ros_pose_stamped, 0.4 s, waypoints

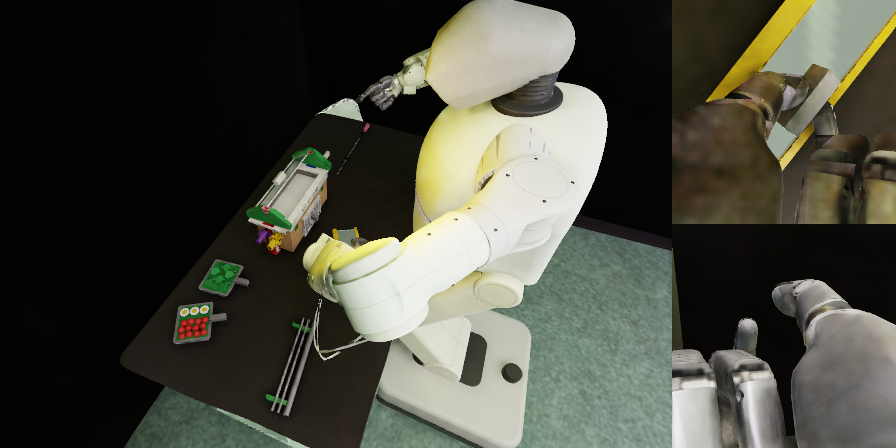R 443 -420 216, 36 92 14, -51 7 86, 24, tips -31 -80 198, -27 -108 197, -15 -76 100, 4 -80 92, 22 -87 79. L 283 139 39, 39 -57 -72, -85 -52 -4, 12, tips -30 93 190, -30 113 190, -12 79 98, 5 80 91, 24 86 80. Camera 148 690 863, 22 -61 -76, -94 -34 0
right_pose: {position: {x: 0.4428, y: -0.4200, z: 0.2159}, orientation: {x: -0.049, y: 0.654, z: 0.680, w: 0.327}}
right_gripper: {position: 0.0237}
right_thumb: {thumb_x: -0.0311, thumb_y: -0.0804, thumb_z: 0.1983}
right_index: {index_x: -0.0270, index_y: -0.1079, index_z: 0.1975}
right_middle: {middle_x: -0.0155, middle_y: -0.0758, middle_z: 0.0996}
right_ring: {ring_x: 0.0037, ring_y: -0.0802, ring_z: 0.0922}
right_little: {little_x: 0.0221, little_y: -0.0871, little_z: 0.0792}
left_pose: {position: {x: 0.2835, y: 0.1391, z: 0.0395}, orientation: {x: 0.806, y: -0.461, z: 0.333, w: 0.163}}
left_gripper: {position: 0.0125}
left_thumb: {thumb_x: -0.0297, thumb_y: 0.0934, thumb_z: 0.1904}
left_index: {index_x: -0.0298, index_y: 0.1130, index_z: 0.1902}
left_middle: {middle_x: -0.0122, middle_y: 0.0792, middle_z: 0.0977}
left_ring: {ring_x: 0.0053, ring_y: 0.0802, ring_z: 0.0913}
left_little: {little_x: 0.0245, little_y: 0.0857, little_z: 0.0805}

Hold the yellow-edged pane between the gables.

right_pose: {position: {x: 0.4426, y: -0.4198, z: 0.2158}, orientation: {x: -0.048, y: 0.655, z: 0.680, w: 0.327}}
right_gripper: {position: 0.0263}
right_thumb: {thumb_x: -0.0308, thumb_y: -0.0812, thumb_z: 0.1979}
right_index: {index_x: -0.0267, index_y: -0.1070, index_z: 0.1971}
right_little: {little_x: 0.0220, little_y: -0.0873, little_z: 0.0791}
left_pose: {position: {x: 0.2709, y: 0.1621, z: 0.0314}, orientation: {x: 0.819, y: -0.461, z: 0.299, w: 0.164}}
left_gripper: {position: 0.0000}
left_index: {index_x: -0.0298, index_y: 0.1129, index_z: 0.1901}
left_middle: {middle_x: -0.0123, middle_y: 0.0793, middle_z: 0.0976}
left_ring: {ring_x: 0.0053, ring_y: 0.0803, ring_z: 0.0911}
